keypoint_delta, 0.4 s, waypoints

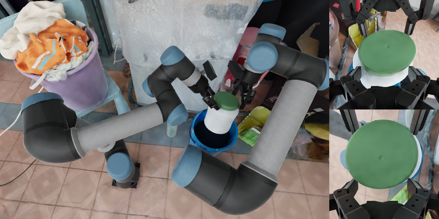R 319 628 420, -11 95 -30, -1 30 96, 85. L 228 632 421, 70 69 -19, 2 -29 -96, 85. Camera 1089, 2 86 51, 100 -2 0

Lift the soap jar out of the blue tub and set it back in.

R498528499500498496500500505 L501525498500499503502496494
